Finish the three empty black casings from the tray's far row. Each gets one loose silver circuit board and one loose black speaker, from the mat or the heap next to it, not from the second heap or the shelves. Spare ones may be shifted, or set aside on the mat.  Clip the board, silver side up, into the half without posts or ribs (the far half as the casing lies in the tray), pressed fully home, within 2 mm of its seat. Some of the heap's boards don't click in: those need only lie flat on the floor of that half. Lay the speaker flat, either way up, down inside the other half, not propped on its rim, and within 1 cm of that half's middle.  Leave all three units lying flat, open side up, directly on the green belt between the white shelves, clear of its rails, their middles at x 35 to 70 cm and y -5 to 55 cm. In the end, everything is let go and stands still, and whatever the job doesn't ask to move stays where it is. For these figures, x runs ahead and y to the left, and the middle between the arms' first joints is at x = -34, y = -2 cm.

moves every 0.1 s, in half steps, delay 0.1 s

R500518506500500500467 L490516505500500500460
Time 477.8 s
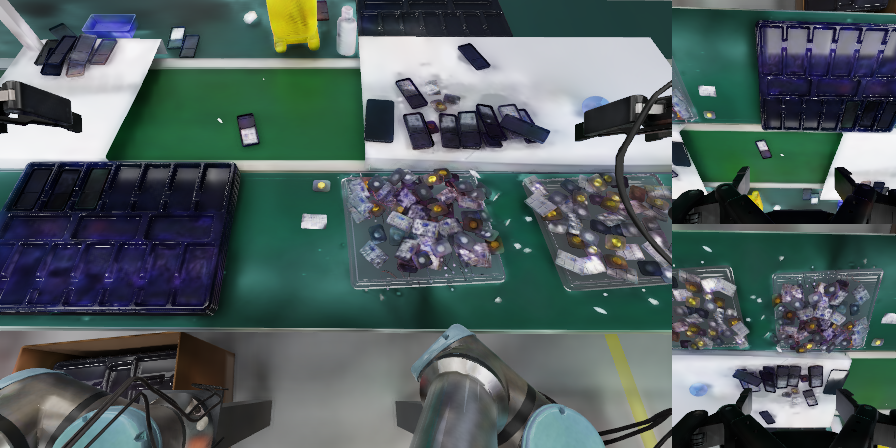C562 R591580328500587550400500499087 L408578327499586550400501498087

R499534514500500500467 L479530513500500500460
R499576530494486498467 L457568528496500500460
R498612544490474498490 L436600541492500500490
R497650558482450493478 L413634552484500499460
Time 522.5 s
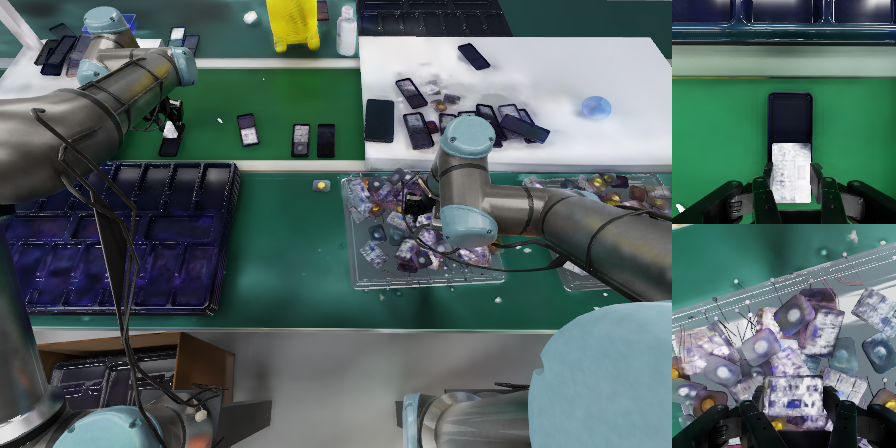C562 R557672343508599507403506522064 L378682425500600500400500499041

hold
hold
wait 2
R494482506 L500498500500500500514
R485466511 L500498500500500500509
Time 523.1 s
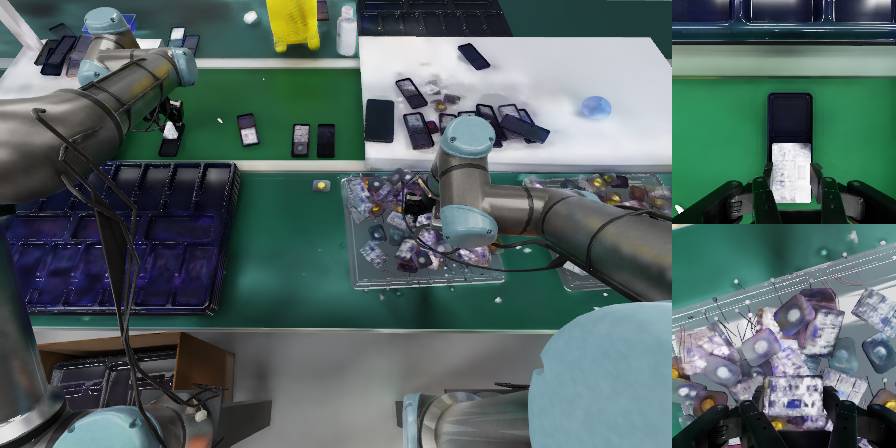C562 R557672343508599507403506522064 L378682425500600500400500499041

R446460543500514500490 L500498500500500500509
R408460574500526502490 L500498500500500500509
R371470604500544504490 L500498500500500500508
R342482624500558504490
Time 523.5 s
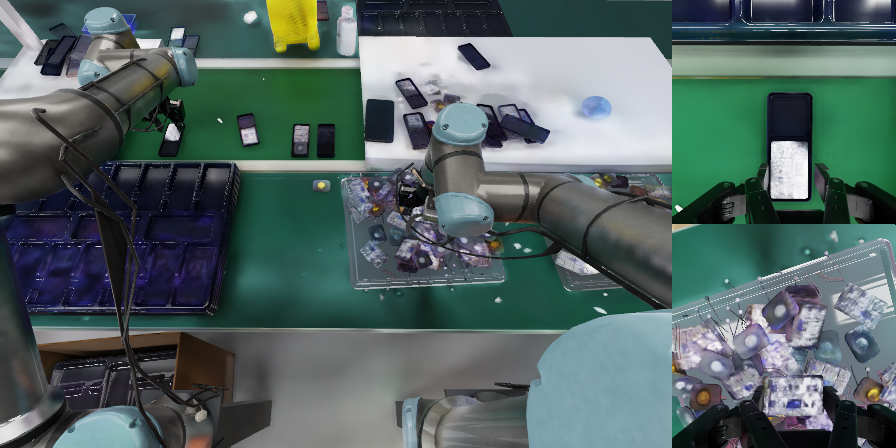C562 R552668347508599506404506526064 L378682425500600500400500499051

R325490637500572506490
R315496643500582506490
R316500653500590508490
R320500659500596508490
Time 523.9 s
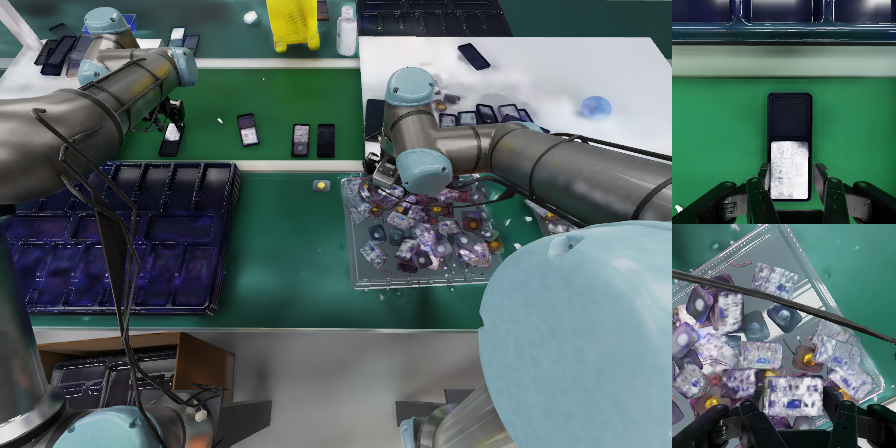C562 R533666363507600504415504552064 L378682425500600500400500499050

R333502672500598508490
R345502683500600508490
R366502698500598508490
R382502706500596508490
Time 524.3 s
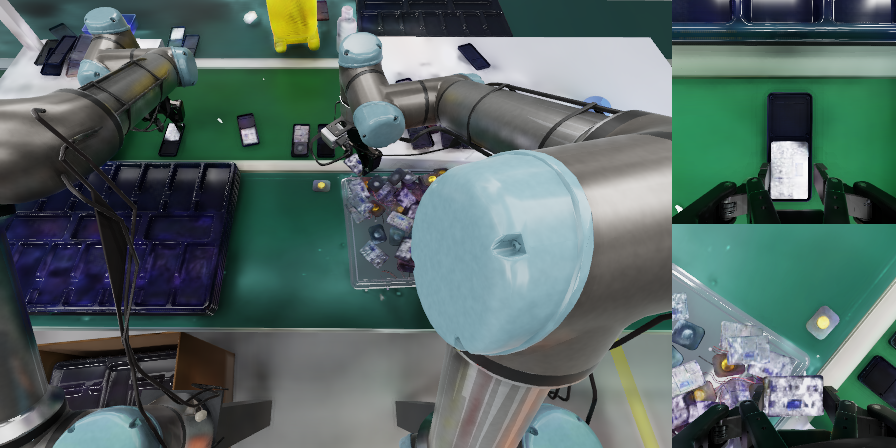C562 R512666383505600501442502581064 L378682425500600500400500499050

R397510715500590508490
R407516718500584506490
R427554685500572506490
R442588651500560504490
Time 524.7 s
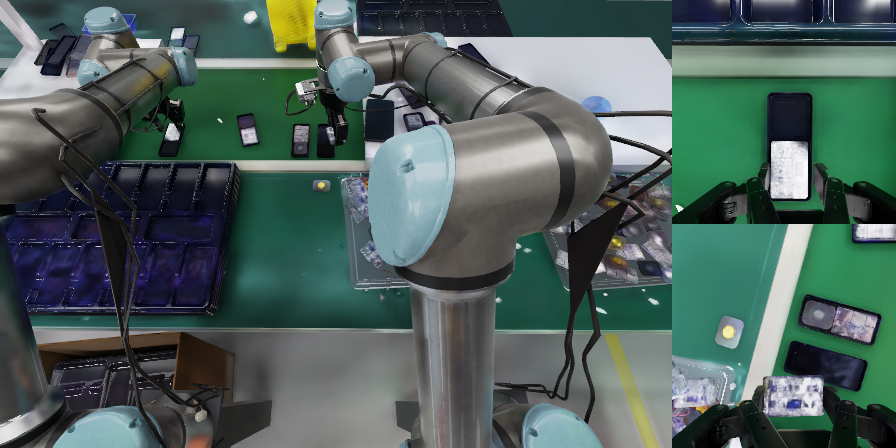C562 R500666406502600500473501596064 L378682425500600500400500499050

R461598600500542504490
R477598561500526502490
R486578533500514502490
R493558518502508500490
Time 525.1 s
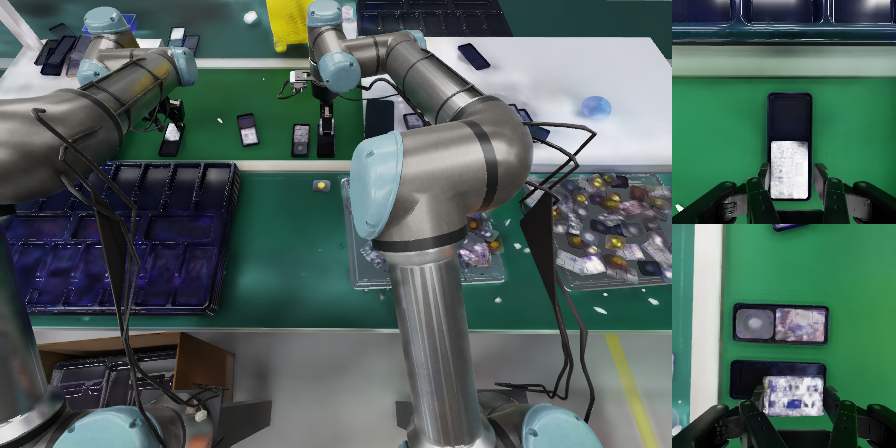C562 R494676423500600499496501600064 L378682425500600500400500499050

R496538508
R498524504
R498516502
R500510500
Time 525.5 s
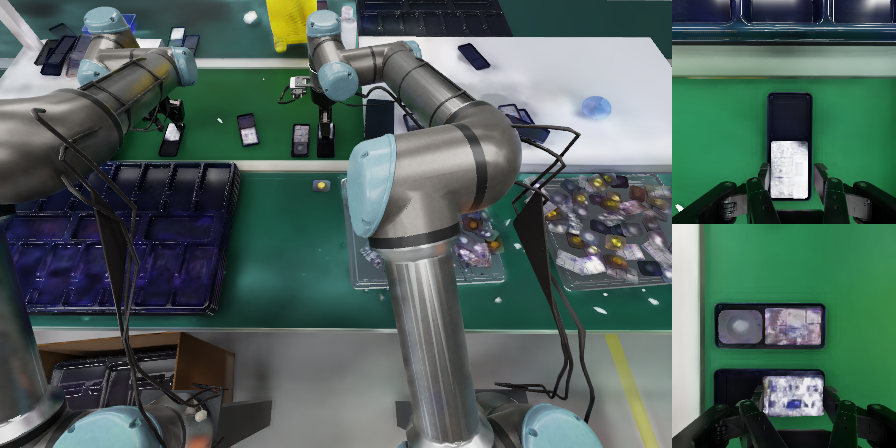C562 R493682425500600500499500600064 L378682425500600500400500499050

R500508500
R500504500
hold
hold
